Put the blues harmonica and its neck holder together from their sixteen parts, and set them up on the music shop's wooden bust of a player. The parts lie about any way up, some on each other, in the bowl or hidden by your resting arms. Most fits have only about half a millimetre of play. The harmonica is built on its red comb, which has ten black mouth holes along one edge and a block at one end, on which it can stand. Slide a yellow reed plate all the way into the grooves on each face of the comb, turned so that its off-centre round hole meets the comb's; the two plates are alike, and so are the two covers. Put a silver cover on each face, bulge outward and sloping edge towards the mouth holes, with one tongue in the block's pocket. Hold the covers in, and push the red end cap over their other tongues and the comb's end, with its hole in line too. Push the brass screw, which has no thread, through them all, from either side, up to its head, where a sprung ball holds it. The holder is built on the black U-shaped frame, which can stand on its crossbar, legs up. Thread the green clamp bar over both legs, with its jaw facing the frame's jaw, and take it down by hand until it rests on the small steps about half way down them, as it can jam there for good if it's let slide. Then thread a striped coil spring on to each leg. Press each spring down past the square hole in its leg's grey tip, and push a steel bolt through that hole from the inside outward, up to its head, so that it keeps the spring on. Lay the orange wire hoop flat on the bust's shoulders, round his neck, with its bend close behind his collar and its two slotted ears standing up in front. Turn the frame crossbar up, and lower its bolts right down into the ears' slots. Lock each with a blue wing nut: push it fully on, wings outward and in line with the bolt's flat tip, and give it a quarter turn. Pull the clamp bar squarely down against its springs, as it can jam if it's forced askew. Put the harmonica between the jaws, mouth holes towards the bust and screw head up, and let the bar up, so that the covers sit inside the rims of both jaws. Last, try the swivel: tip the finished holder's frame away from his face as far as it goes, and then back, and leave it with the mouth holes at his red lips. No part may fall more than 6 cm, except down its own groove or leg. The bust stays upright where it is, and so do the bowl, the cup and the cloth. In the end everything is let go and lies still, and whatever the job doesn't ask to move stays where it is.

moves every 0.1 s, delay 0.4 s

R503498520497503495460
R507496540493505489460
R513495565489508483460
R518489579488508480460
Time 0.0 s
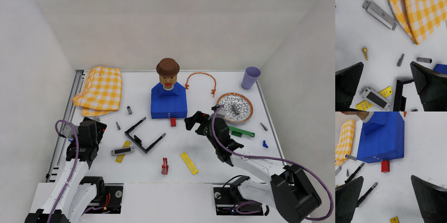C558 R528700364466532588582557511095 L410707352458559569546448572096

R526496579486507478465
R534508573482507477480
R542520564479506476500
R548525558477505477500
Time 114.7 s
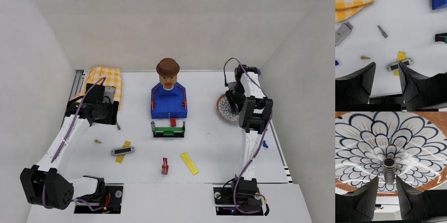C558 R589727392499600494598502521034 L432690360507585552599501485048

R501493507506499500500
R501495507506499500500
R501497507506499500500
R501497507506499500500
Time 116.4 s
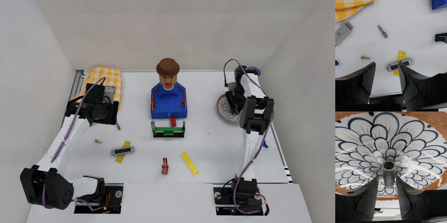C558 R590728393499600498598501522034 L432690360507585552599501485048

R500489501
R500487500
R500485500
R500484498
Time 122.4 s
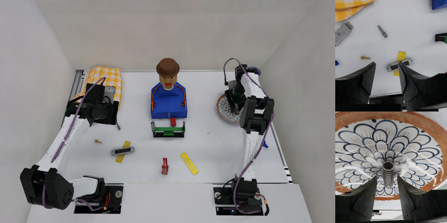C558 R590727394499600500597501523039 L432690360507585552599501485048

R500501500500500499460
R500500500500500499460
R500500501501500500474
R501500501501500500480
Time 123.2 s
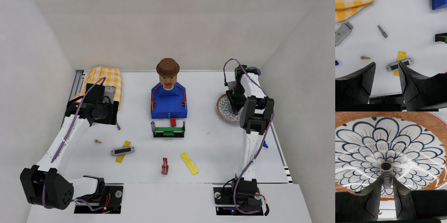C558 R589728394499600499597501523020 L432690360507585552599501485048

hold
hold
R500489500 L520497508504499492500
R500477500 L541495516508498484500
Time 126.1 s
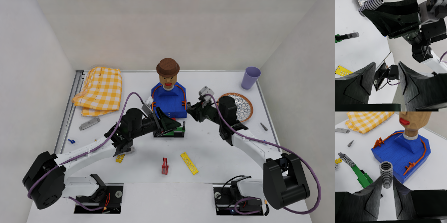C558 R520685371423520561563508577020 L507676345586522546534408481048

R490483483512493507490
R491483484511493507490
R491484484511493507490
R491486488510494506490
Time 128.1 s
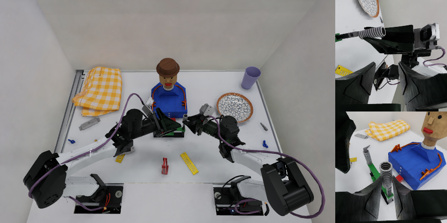C558 R515687358414501551551500586020 L507677345586522545533407482048

R500496502
R500497502
R500498501
hold
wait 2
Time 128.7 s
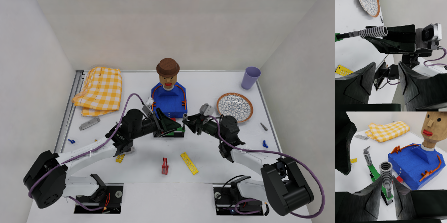C558 R515686358414500551551499586020 L507677345586522545533407482048

hold
R501503502
R502506504
R502506504
R502504504
hold
R501498501
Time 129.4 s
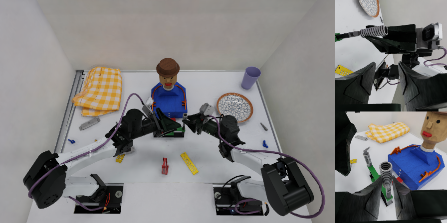C558 R515686359414500551551499586020 L507677345586522545533407482048

R501498501
R501499501
hold
hold
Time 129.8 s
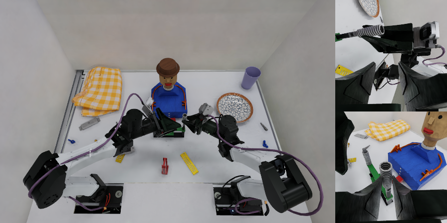C558 R514687359414501551551500586020 L507677345586522545533407482048

hold
hold
R501502500
R501502499
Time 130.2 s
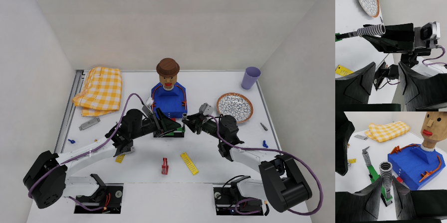C558 R514687359414500551551499586020 L507677345586522545533407482048

R501502499
R500502499
R500502499
R500502499
R500502499
R500502499
R500502499
R500502499
R500502499
R500502499
R500502499
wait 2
R501502499
R499502498
R498503497
R498504497
R499504498
R499504499
R499505499
R499506499
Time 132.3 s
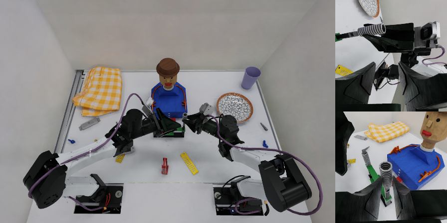C558 R515687359414500551551499586020 L507677345586522545533407482048

R499506500
R499506501
R500507502
R500508501
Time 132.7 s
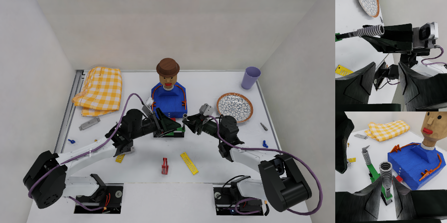C558 R515688359414501551551500586020 L507677345586522545533407482048

R500509501
R500504500
hold
hold
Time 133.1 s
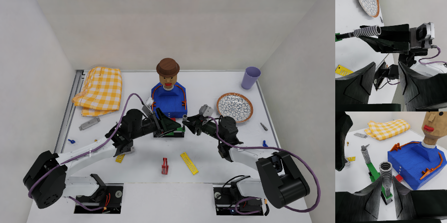C558 R515690359414501551551500586020 L507677345586522545533407482048

hold
R500507500
R500515500
R500520501
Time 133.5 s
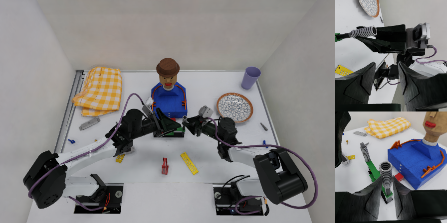C558 R515692359414501551551500586020 L507677345586522545533407482048

R501514501
R500506501
R500502501503500502490
R499505501
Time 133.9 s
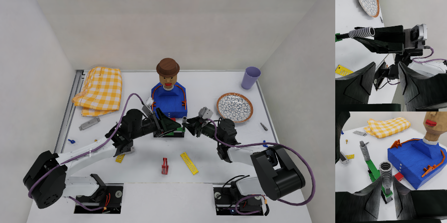C558 R515695359414501551551500586020 L507677345586522545533407482048

R500507501
R500506500
R500505500
R500504500
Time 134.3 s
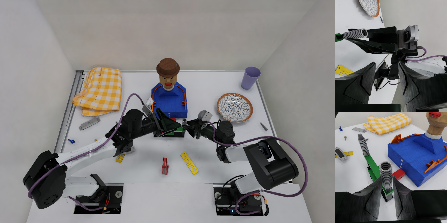C558 R515699359414501551551500586020 L507677345586522545533407482048

R500502500
hold
hold
hold
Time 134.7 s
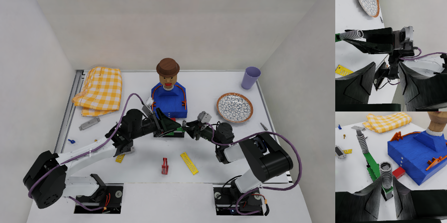C558 R515702359414501551551500586020 L507677345586522545533407482048

hold
hold
hold
R500501500499500500528
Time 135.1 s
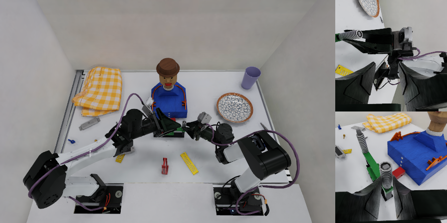C558 R515702359414500551551499586020 L507677345586522545533407482048

R500501500499500500528
R500501500499500500526
hold
hold
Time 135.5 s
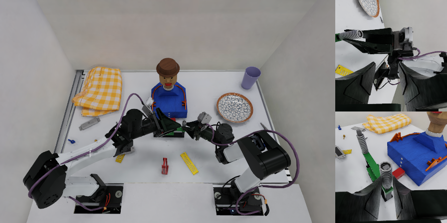C558 R515702359414500551551499586020 L507677345586522545533407482048

hold
hold
hold
hold
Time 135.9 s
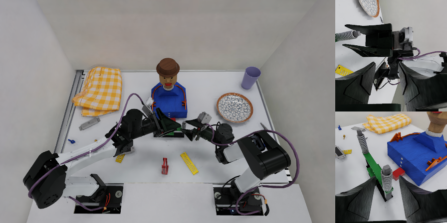C558 R515702359414500551551499586046 L507677345586522545533407482048

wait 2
L490502517503492504492
L480505534507484508492
L468508546509477513494
L462510551511473516500
L458512548509473518500
L456511545509473519500
L456512538507475518500
L458511533505477517500
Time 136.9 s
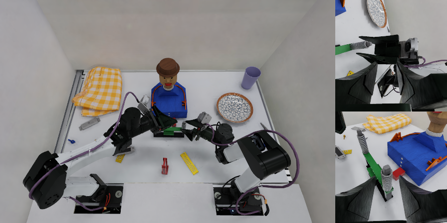C558 R515702359414500551551499586046 L502679353578525557542411482041

L457514527503478517500
L454518524502478518500
L450524520500478520500
L445530516498477522500
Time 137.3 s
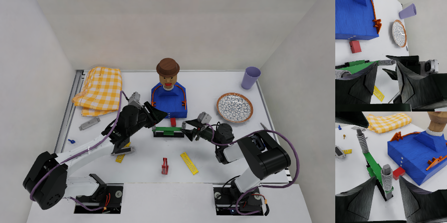C558 R515703359414500551551500586046 L490685364558531576560421487041

L442538509495477524500
L440543503493477525500
L437547497492478527500
L435548492490478528500
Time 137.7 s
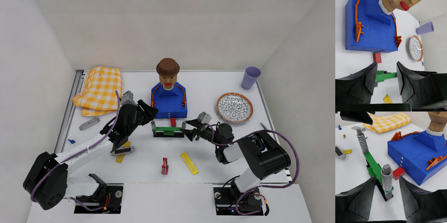C558 R515703359414500551551500586046 L479689372537536586573431497041

L428551484488477533500
L423553477486476537500
L422550470485477539500
L424546466485478540500
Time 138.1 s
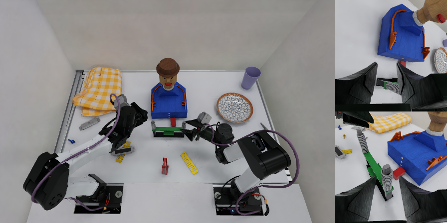C558 R515703359414500551551500586046 L463698373511544589584448515041

L443530474489484530500
L463516483493489520500
L478506491496493512500
L485504494497495508500
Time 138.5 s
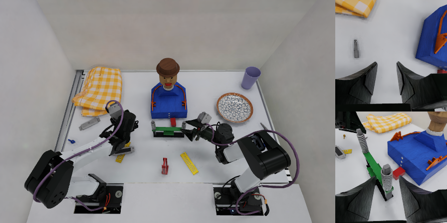C558 R515703359414500551551500586046 L445712368480551584591477535041

L488505494497496507500
L489505495497496506500
L491505495497497505500
L494504496498498503500
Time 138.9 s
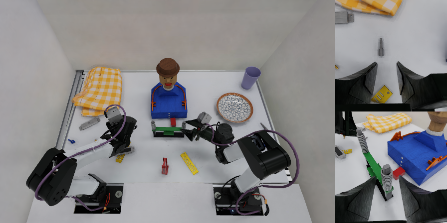C558 R515703359414500551551500586046 L436716365465550579590494543041

L497502498
hold
hold
hold
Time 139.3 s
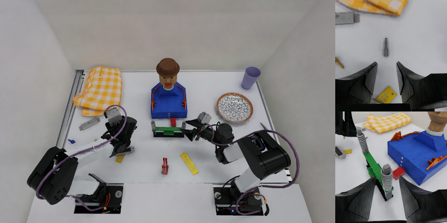C558 R515703359414500551551500586046 L433717364461550577589499546041

hold
L499504503
L498508505500501500500
L497511508
L500511510501503499500
L503506511502504498500
L506502511503504497500
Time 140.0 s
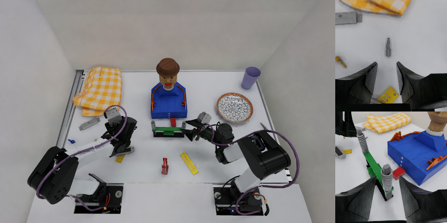C558 R515703359414500551551500586046 L432718363459550576588501547041

L508500511503504496500
L509501510503504496500
L508503509502504496500
L508503508502504496500
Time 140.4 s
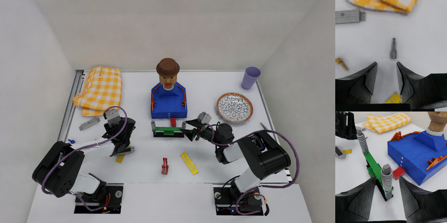C558 R515703359414500551551500586046 L429722364456550575588505548041

L507503508502504496500
L507503508502504496500
L507503508502504496500
L508503509502504496500
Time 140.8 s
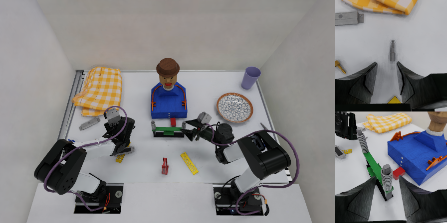C558 R515703359414500551551500586046 L429723365456549575588504548041

L508503509502504496500
L508503509502504496500
L507503508502504496500
L507502508502504496500
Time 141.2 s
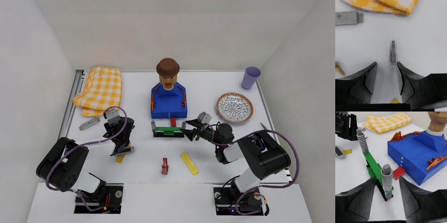C558 R515703359414500551551500586046 L428724366456549575588504548041

L507502508502504496500
L508502509502504497500
L508503509502504497500
L508503509502504497500
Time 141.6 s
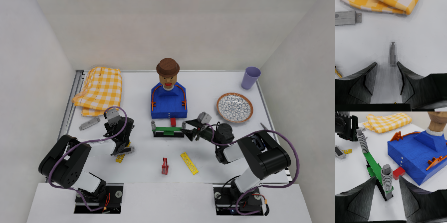C558 R515703359414500551551500586046 L428725367457549575588504548041

L507502509502504496500
L507502509502504496500
L507501508502504496500
L508500507502504496500
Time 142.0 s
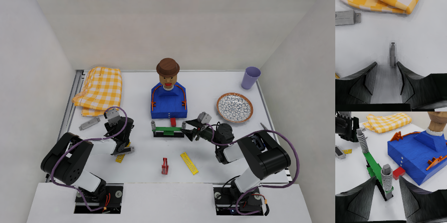C558 R515703359414500551551500586046 L427727368457549575588504548041

L509499506502504496500
L509499505502504496500
L509499505501504496500
L509499505501504496500
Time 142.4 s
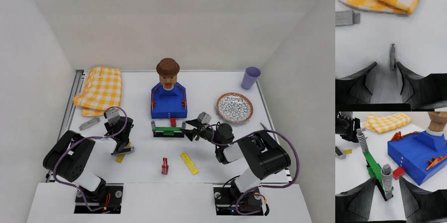C558 R515703359414500551551500586046 L427728369457549575588504548041

L508499504501503497500
L506499504501502498500
L504498503
L502498502
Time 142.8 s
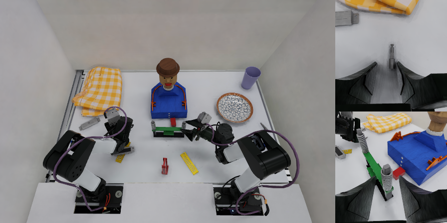C558 R515703359414500551551500586046 L427728369458549576588503547041

L501498501
L501498501
L501498501
L500498501
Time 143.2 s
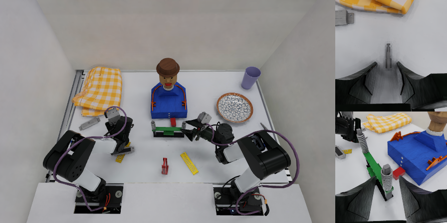C558 R515703359414500551551500586046 L429728370460550577589501545040

L500498501
L500498501
L500498501
L500498501
L500498501
L500498501
hold
L500498501
hold
L500498501
L500499501
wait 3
L499500500500500500460
L499500500500500500460
L499501500500500500475
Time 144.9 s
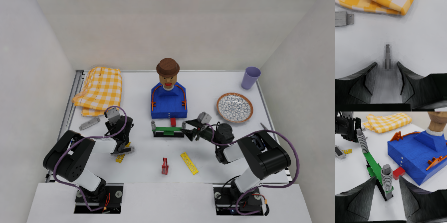C558 R515703359414500551551500586046 L429728370460550577589501545040

L500501500500500500489
L500500500500500500489
L500501500500500500489
hold
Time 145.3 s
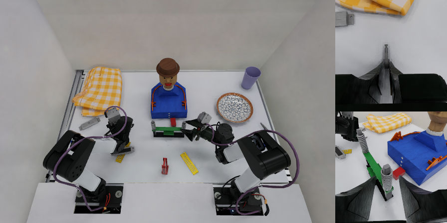C558 R515703359414500551551500586046 L429728370460550577589501546012

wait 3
R504500498 L500489500
R509500495 L500478500
R513500492 L515467509495512501490
R516501488 L531458519492525501490
R517501486498499501500 L551459527488542503490
R517500487496499502500 L564466527484555505490
R515495491493499505500 L571470520485564508490
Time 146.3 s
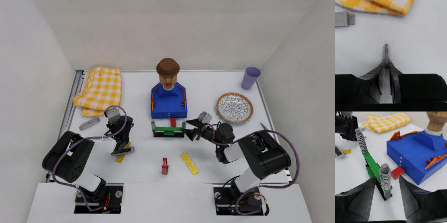C558 R516702360414500552552499586046 L429726370460550577589502545011

R513492494489499507500 L574468515488568509490
R511494497485499508500 L573471506492567508490
R510495499483499509500 L572476497495566507490
R508495504482500509500 L571481485497564505490
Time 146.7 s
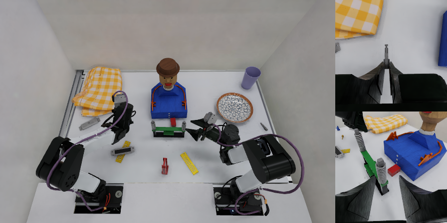C558 R521700359415498553553499585046 L443711380486554583599505514011

R506494508482500508500 L572482478498563502490
R504495512482500507500 L577483465498564497490
R503497514481501507500 L584483454498567493490
R502501516479501506500 L582486441496565489490
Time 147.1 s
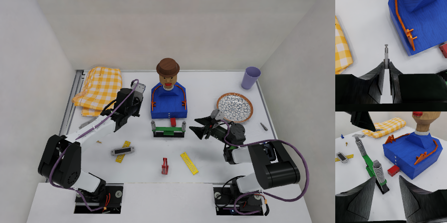C558 R526697359416496554554511584046 L462700386528559576590512458011

R501505518478502505500 L577488434494562487490
R498510523474503504500 L563491434493553485490
R496515528470503502500 L552492437492546485490
R494521537462506501500 L536502452494533487490
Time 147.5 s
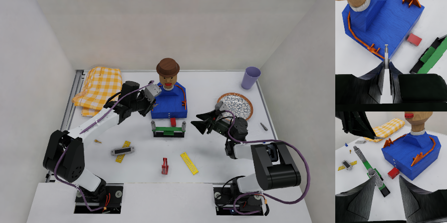C558 R528693364417496556554524581046 L481695380563560550554512417011

R494525543455509500500 L524510466495523490490
R495530546444514498500 L515508479497515492490
R496536544434516496500 L509505484497510493490
R497537529426519494500 L506502484497509494490
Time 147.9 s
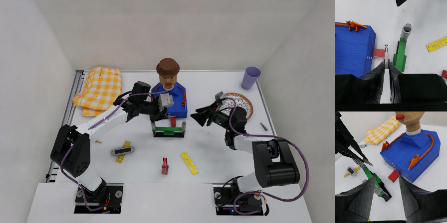C558 R527691372418502557553540575046 L498695365583555513513504401011

R499539512422520491500 L505501484497508495490
R498542478419521491500 L504501484497507495490
R496541453417521491500 L504501485497507495490
R495538436422521492500 L504501486497506496490
